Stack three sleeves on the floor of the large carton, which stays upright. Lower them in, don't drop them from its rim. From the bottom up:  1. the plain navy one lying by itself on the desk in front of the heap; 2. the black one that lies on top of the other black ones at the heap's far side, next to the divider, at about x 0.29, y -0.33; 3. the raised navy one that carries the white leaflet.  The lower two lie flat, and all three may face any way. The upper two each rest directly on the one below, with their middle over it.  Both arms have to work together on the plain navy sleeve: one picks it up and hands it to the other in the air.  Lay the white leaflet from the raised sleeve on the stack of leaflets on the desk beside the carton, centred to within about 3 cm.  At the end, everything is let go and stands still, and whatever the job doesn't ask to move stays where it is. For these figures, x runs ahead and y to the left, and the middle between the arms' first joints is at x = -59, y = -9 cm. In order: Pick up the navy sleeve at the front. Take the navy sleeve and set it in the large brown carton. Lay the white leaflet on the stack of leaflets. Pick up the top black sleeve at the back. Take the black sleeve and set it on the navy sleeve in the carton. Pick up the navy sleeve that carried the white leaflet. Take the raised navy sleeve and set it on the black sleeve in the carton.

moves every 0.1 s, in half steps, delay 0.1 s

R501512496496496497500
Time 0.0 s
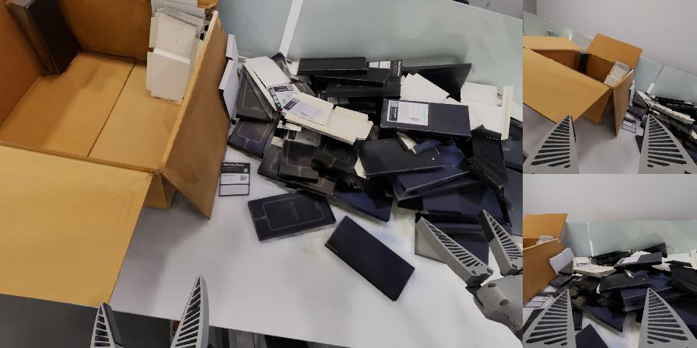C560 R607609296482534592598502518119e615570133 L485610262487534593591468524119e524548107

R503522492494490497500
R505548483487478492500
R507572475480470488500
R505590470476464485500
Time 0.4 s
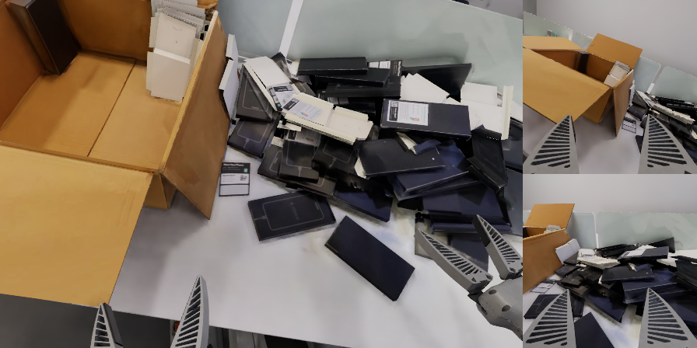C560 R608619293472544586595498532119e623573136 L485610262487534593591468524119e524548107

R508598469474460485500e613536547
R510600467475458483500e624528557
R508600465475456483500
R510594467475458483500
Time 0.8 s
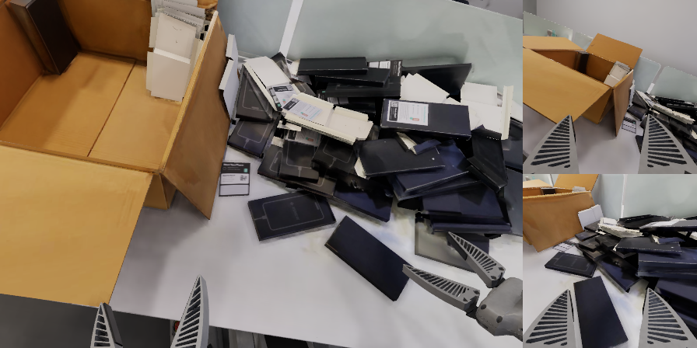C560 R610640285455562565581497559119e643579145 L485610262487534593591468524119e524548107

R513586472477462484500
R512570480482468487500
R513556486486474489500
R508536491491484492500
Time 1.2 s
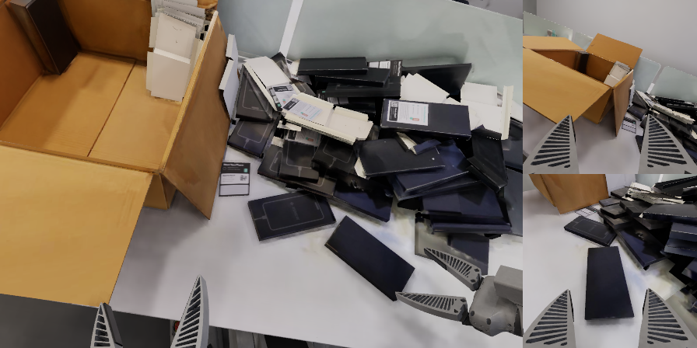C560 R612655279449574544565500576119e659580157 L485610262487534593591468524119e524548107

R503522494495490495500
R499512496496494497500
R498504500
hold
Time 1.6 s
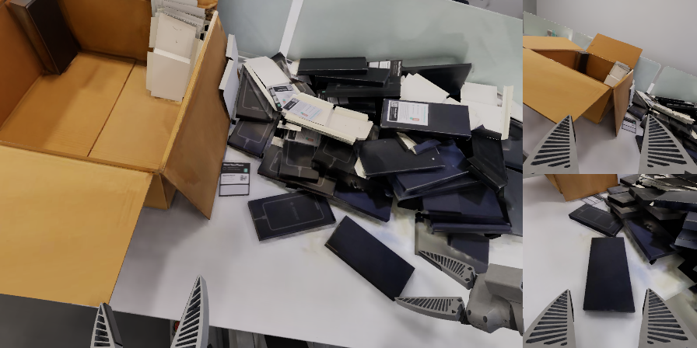C560 R613657279449576540562501579119e663581162 L485610262487534593591468524119e524548107

hold
hold
R493510503
R489518506
R489524514
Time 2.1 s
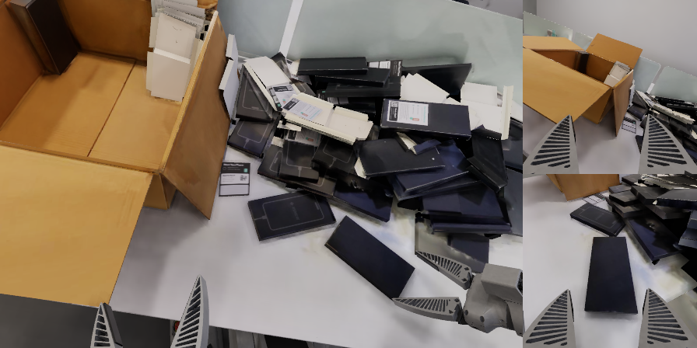C560 R611659279448576539561501579119e663582163 L485610262487534593591468524119e524548107

R486530520
R484532521
R486530522
R491522519
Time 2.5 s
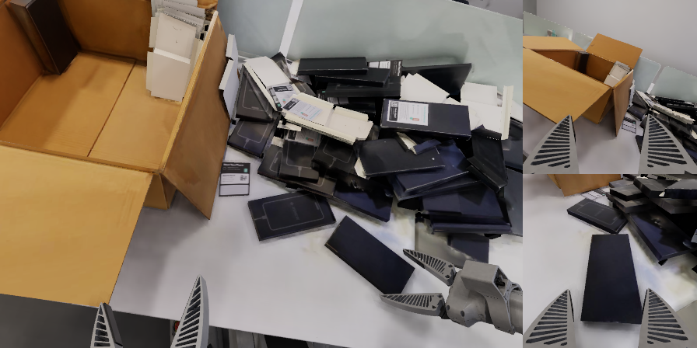C560 R607666282448576539561502579119e662585166 L485610262487534593591468524119e524548107

R493514515
R498506510502500500460
R501502506502500500460
R500500502500498500473
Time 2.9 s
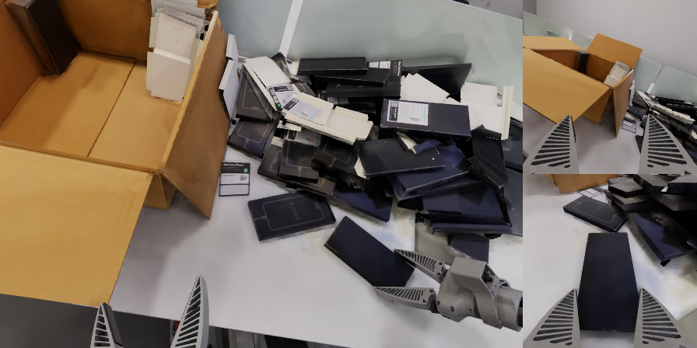C560 R606668283449576539561501579100e662586168 L485610262487534593591468524119e524548107

R500500502500500500474
R500500502500500500474
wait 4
R500484500 L507498505501506504500
R500470500 L514494513501510506500
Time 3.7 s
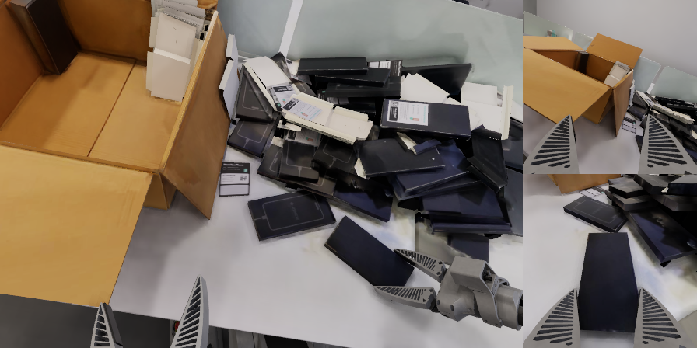C560 R606667284448576539561501579100e662586169 L486610262488534593592468523119e521549107

R487438514505494497490 L531488528503524517500e417526489
R473416526505486493490 L548482539504536523500e388540492
R448410553511474486490 L563476554506544525500
R431416579516466481490 L566476561505546527500
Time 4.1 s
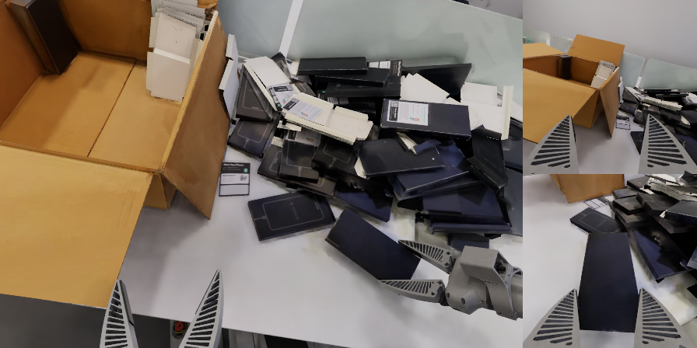C560 R601653289449578537554495584100e667586180 L493608269504532595598482502119e506558108

R421418587518462481490 L564478575506548532500
R424416596520462479490 L564482585508548532500
R425414600522462478490 L561486599508548532500
R431410609522464478490 L556492606508548532500
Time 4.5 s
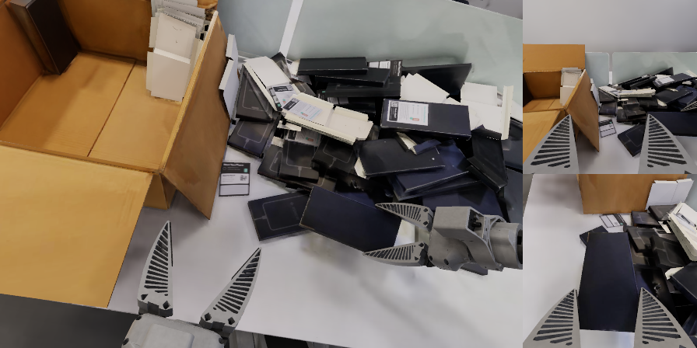C560 R583641302450582530527482595100e672583212 L507606285529532590595503468119e481576124

R434402616524464478490 L552492615508548534500e338564684
R428392625526462478490e457448679 L553494621508548532500e349530704
R420380636529458477490e435450679 L550492625508548534500
R405370641531454477490e416442680 L544492626508546534500
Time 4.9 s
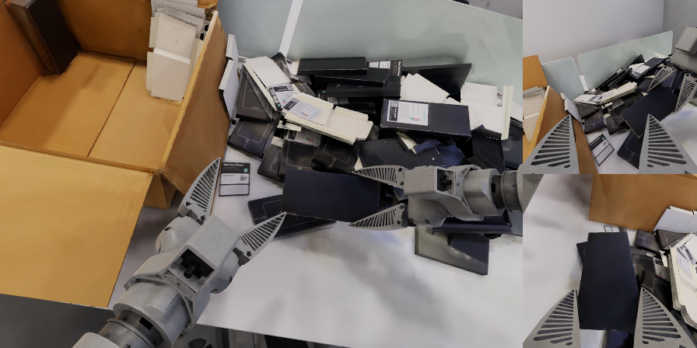C560 R572632316455585526503472596100e668575241 L520608307552538577575523438119e454585160

R395364639531452477490e406430672 L536486625510544532500
R394364635531452477490e400418657 L530478623513542531500
R408378615526458480490e412418624 L517474609511532526500
R425396590523468486490e429428589 L509466595512524523500
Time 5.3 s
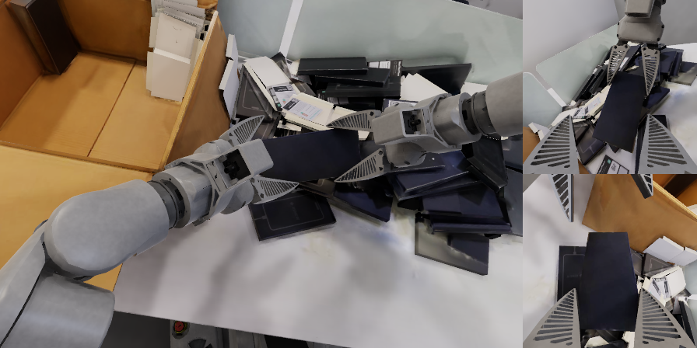C560 R556616336461589525472463588100e655566263 L530610327564548560547537420119e442578195

R451430554515482495490 L509472565510516514500
R469460527509488498490 L506474544507510507500
R484484511502494498490 L505488519504506503500
R491494502e499482506 L500492510
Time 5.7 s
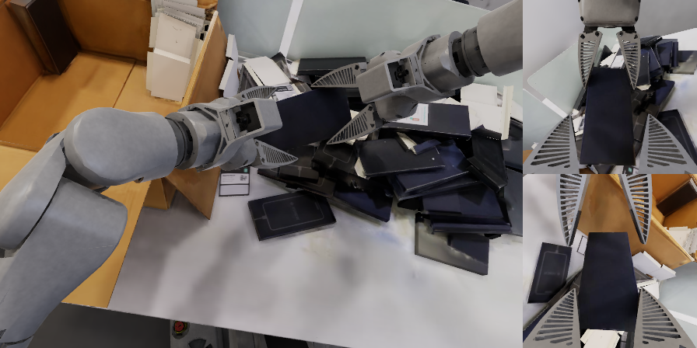C560 R550607344461588528464458583100e648559273 L532607336566550556537543418119e442574208

R494498499e504486503
R497490504
R496494501
R498496502
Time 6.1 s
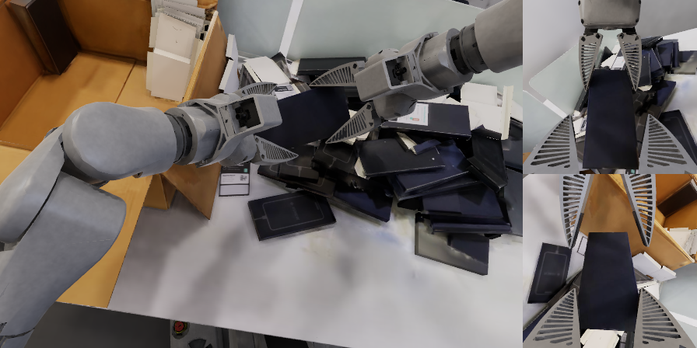C560 R550607344461588527463458583100e648557273 L532607336566550556537543418119e443574210

R496496501
R496496499
R496496499
R496496499
R496496499
R496496501
R498498502
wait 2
L509506506
L518514513
L524520523
L529522530
L524516525
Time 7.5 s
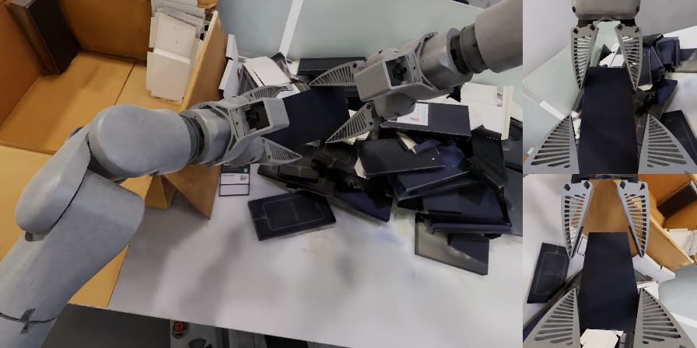C560 R550607344461588527463458583100e648557273 L537612340566550555537543417119e445576213

L517508519500502498500
L508502512500502500460
L501498504500500500460
L502498498500500500470
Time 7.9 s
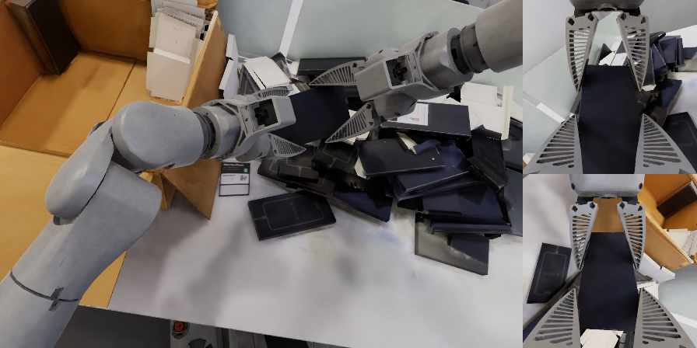C560 R550607344461588527463458583100e648557273 L538613342567550555536543417103e447577216

L502498498500500500470
L502498498500500500470
hold
hold
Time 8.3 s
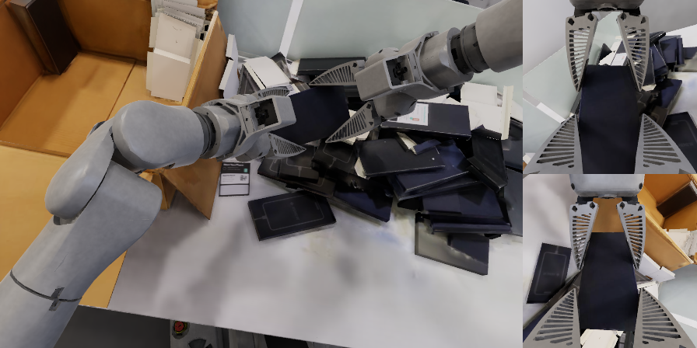C560 R550607344461588527463458583100e648557273 L538613342566550555536543417103e447577216

hold
hold
R500498500500500500522
R500498498500500500522
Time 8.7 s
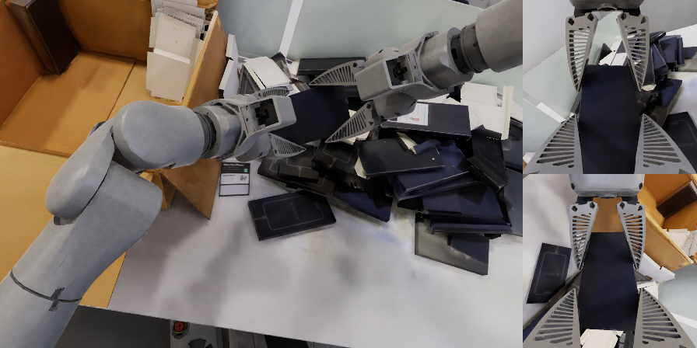C560 R550607344461588527463458583102e648557273 L538613342566550555536543417103e447577216

R500496498500500500518
R502494498e514468503
R503490494e516460503
R508472501
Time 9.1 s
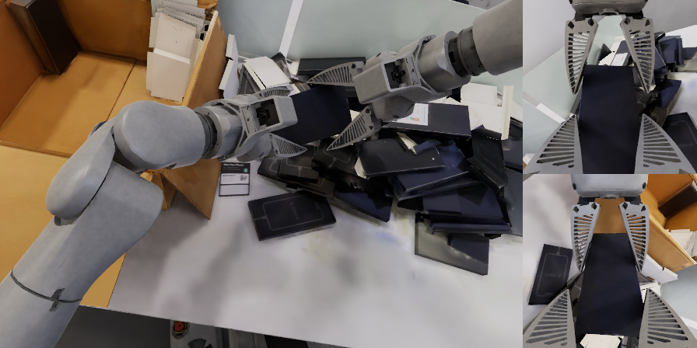C560 R550606343461588527463458583119e649554273 L539613342567550555536543417103e447577216

R508464491
R510462479
R515440476500500498500e518450499 L484500499
R521426473e522436500 L470500497
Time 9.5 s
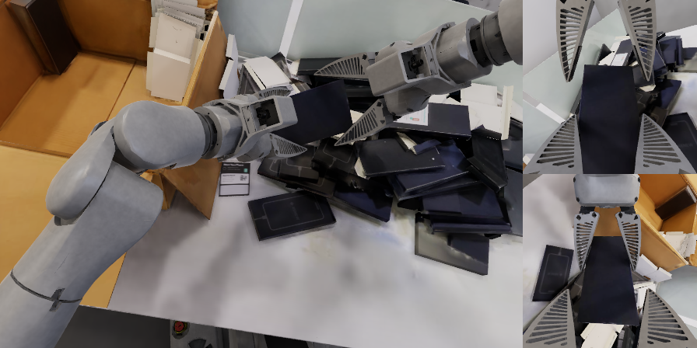C560 R551599339461588526462459583119e651548274 L538613342567550555536543417103e446577215

R542432506503492486500 L436488496499490496490
R560456527503482474500 L411478496497484493490
R557476545503478472500 L406458505494468489490
R553494552501478472500e479426514 L407438518493456482490
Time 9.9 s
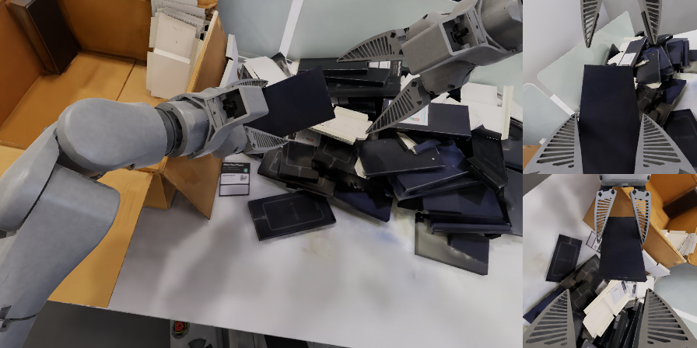C560 R562591343471593523449464578119e651536275 L522605343562546563549540423103e443576208

R552496560503478470478e473418515 L407446520493452480490
R547482567507478473478 L402460523491452480490
R546492561505476472492 L394480525491454480490
R553506552501476470500e452444516 L384490532493452480490
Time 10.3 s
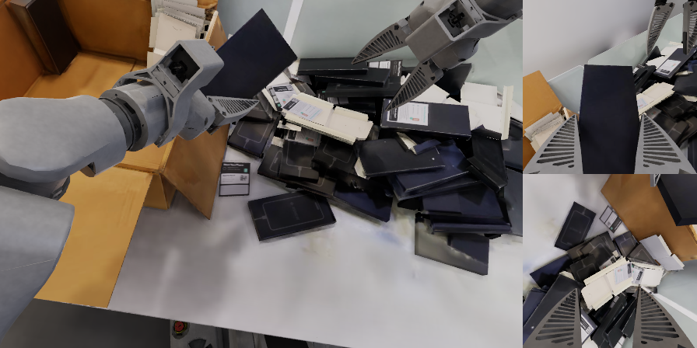C560 R574594355488597521431477569096e645525278 L500594349543542580577529444103e444580202

R553506546501478470500e453452514 L380506533494454479490
R548502547503478470500 L380512533494456479490
R554514538503476470500 L374518534493456480490
R562524528502476468500 L376514534493456480490
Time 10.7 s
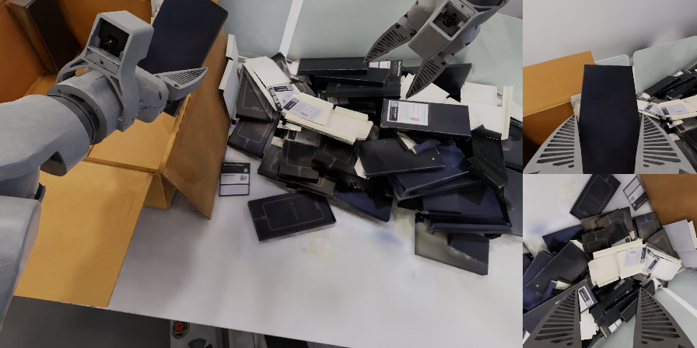C560 R585597364505597522418492556096e637520281 L474595356521540589595515472103e450587204

R566532518500478467500 L378524535491456480490
R567534514499478469500 L380538533489454480490
R569540513499478469500e483490503 L400570524482458485490
R569542513499480469500e484486501 L423596519478464486490
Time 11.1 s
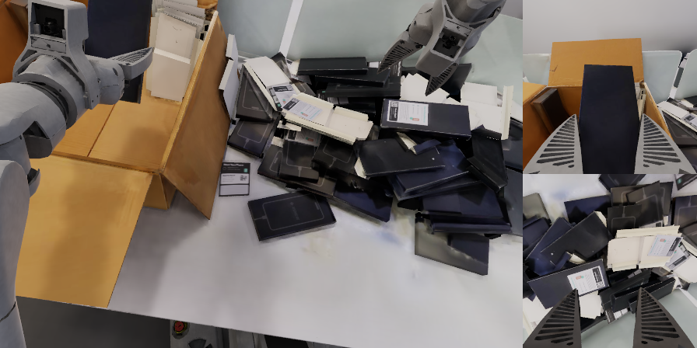C560 R600606367524594524410512543096e633520282 L450604362497547588600501502103e457591211

R556528518501480472500 L453616510475470489490
R552534516501480474500 L479628502473478491490
R543546508500486480500 L492632499469484492490
R532550504499490486500e485500503 L487632496467484494490
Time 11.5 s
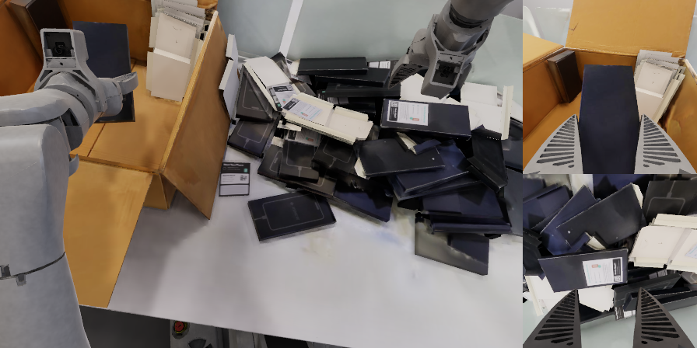C560 R611612372536589529409527532096e631520283 L443630363486563576598497520103e464591222

R522546502498492489500e483494503 L491622496465488494490
R509522508501494492500 L495616495463492493490
R505514505501496496500 L492588497467496494490
R508512503 L492566499470498495490e485416569
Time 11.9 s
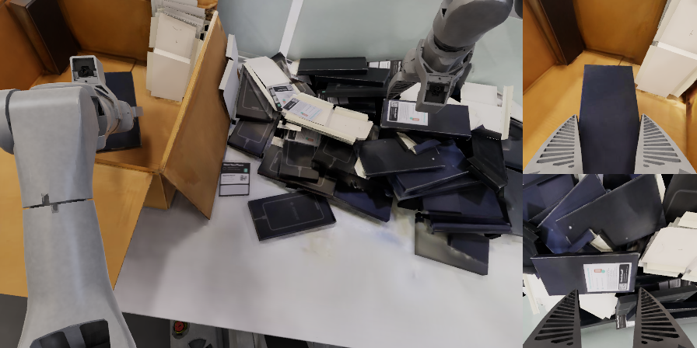C560 R613620372539587530409531528096e629520283 L443656361486582556596498526103e466583234

R508508499 L489536502482500497490
R508504499e486484499 L485514503490498498490
R506504499e486484499 L493504503
R497488506 L497496504
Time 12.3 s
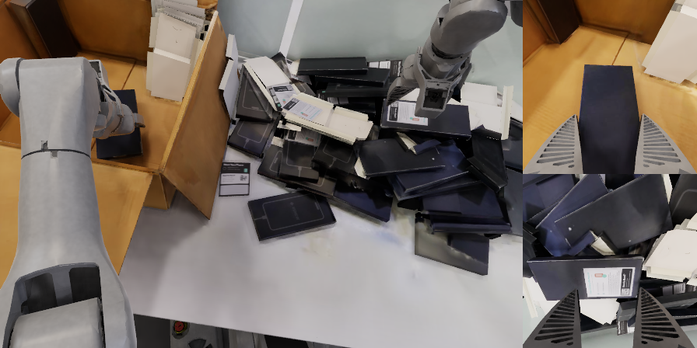C560 R615622372540587530409532527096e628520283 L442661361488587548596499527103e465573242

R500492502
R502496502
hold
hold
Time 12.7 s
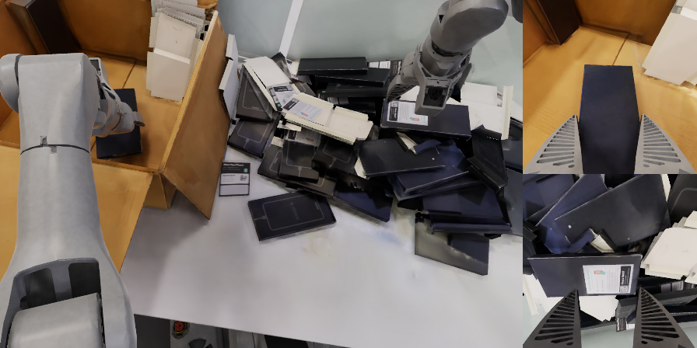C560 R614621372539587530409532527096e628519283 L441661361487587548596499527103e465572243

hold
hold
hold
R506512501 L500508500500500502506
R510524502 L500514500
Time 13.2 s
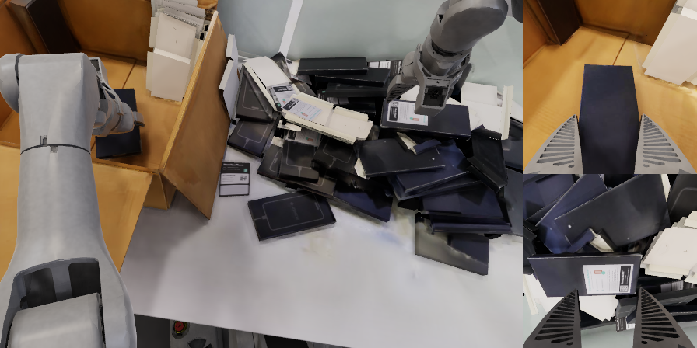C560 R614621372539587530409532527096e628520283 L441661362487587548596499527103e465572243

R514532503 L498520498
R516534503498500498500 L497522495
R514526501 L499522496
R509522496 L501520496
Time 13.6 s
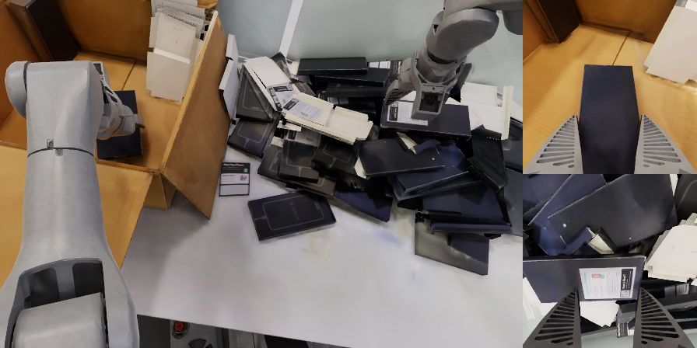C560 R617626373540587530409532528096e627522284 L441664362487587548596500527103e465572243

R505512497500498500495e498494500 L501512496500500500518
R503508496500498500495e498492500 L501506496500500500518
R500502500500500500492 L500504498500500500511
R498504500500500500492 L498504498
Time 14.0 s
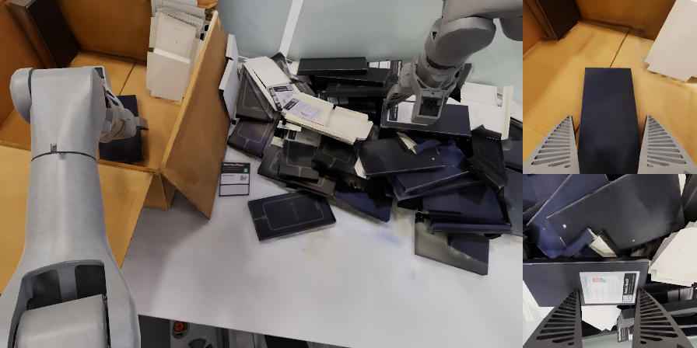C560 R617628373540587530409532527089e627521284 L441666361487587548596500527119e466573243

R498504498500500500492 L498504498
R501504496498500500492 L498504498
R500504498498500500492 L499504496
R501504496500500500492 L498502498
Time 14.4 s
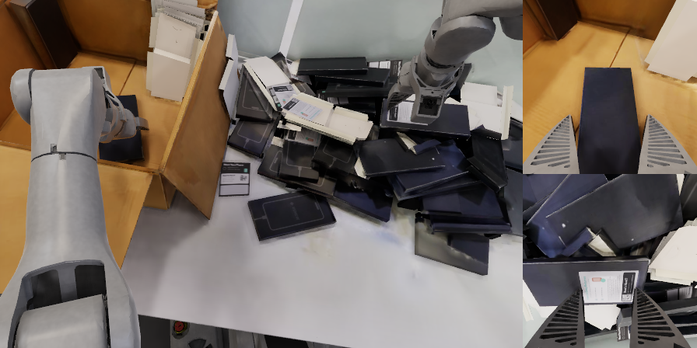C560 R617627373540587530409532527082e627521284 L441666362487586548596500527119e466573243

R499506496500498500495
R501504496498500500495 L499504496
R501504496498500500506
R501504496
